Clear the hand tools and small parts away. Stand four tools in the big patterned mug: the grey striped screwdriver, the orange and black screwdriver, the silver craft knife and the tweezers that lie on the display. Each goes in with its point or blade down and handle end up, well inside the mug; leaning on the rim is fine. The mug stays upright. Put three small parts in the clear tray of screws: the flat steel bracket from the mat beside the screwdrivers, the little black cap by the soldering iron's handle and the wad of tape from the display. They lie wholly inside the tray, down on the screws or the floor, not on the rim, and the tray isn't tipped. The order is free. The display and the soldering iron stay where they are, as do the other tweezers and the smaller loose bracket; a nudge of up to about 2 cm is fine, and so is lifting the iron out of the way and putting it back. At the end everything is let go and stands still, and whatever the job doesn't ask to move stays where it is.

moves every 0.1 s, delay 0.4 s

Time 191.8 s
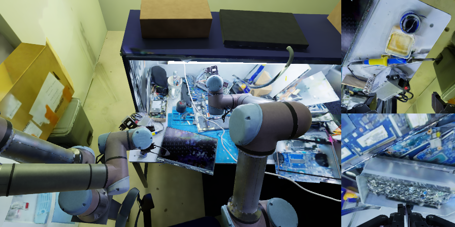C557 R581713448531567567409500542006 L464716361481582554406500467087

R502501501
hold
hold
hold
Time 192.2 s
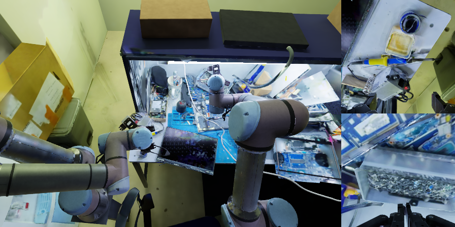C557 R584713451533566568410500543006 L464716361481582554406500467087

hold
R500506501
R500511503
R501517504
R501515505
R501517505
R502518506
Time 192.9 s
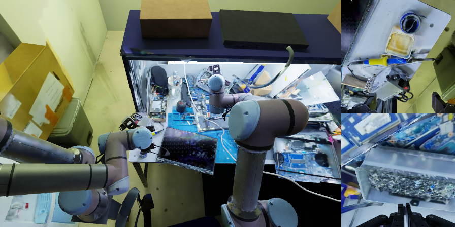C557 R584714451533565568410500543006 L464716361481582554406500467087

R502521506
R502517505
R501513504500500500514
R500507503500500500513
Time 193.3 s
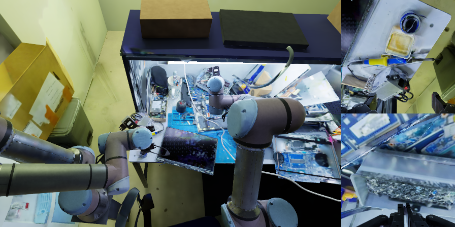C557 R585717452533565568410500543006 L464716361481582554406500467087

R500504502500500500513
R500502501500500500513
hold
hold
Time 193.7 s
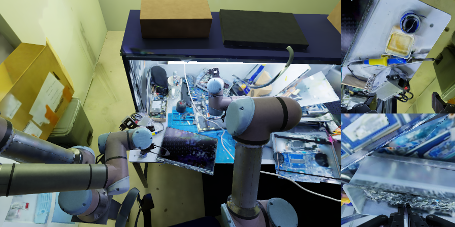C557 R585722453533565568410500543006 L464716361481582554406500467087

hold
hold
hold
hold
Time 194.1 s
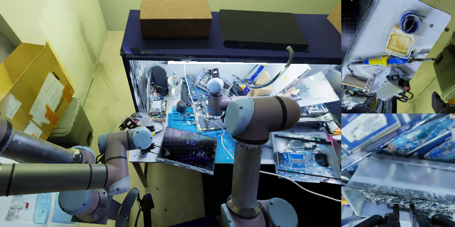C557 R585723453533566568410500543019 L464716361481582554406500467087

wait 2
R493481486500500500540
R487463472500500500540
R480446457504500498540
R475436447509500496540
R480448456509500497540
R479445453512500495538
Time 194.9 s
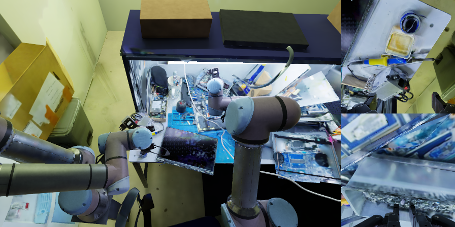C557 R585722453533565568410500543019 L464716361481582554406500467087

R478443451514500494529
R482455461511500495528
R487467471508500497514
R492481482505500498500
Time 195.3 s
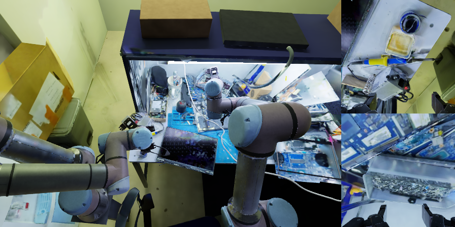C557 R580709443535561571410500543059 L464716361481582554406500467087

R496490490
R498495495
R499497497
R499498498
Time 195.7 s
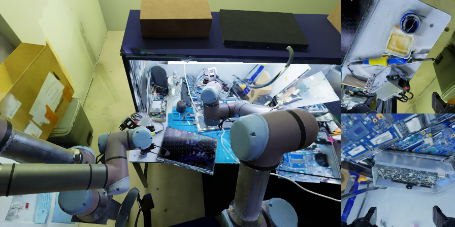C557 R575698434537553576410500544088 L464716361481582554406500467087

R500499499
R500500500
hold
hold
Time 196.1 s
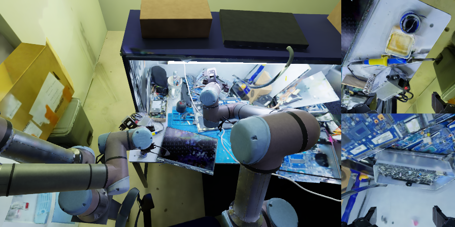C557 R575696432537551577410500544088 L464716361481582554406500467087

hold
hold
hold
hold
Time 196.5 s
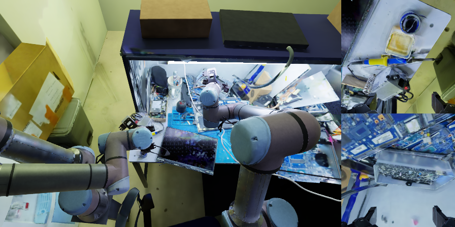C557 R575695431537551577410500544088 L464716361481582554406500467087

hold
hold
hold
hold
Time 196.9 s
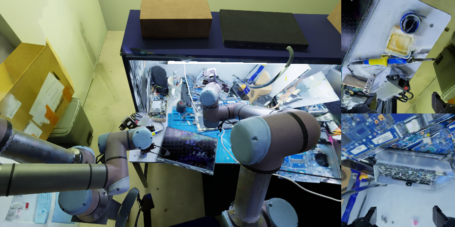C557 R575696431537551577410500543088 L464716361481582554406500467087

hold
hold
hold
hold
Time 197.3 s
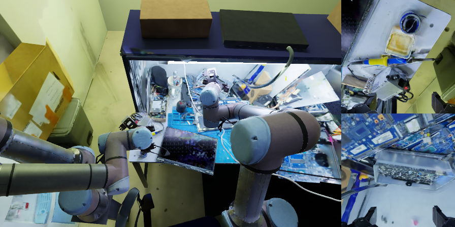C557 R575696432537551577410500543088 L464716361481582554406500467087

done
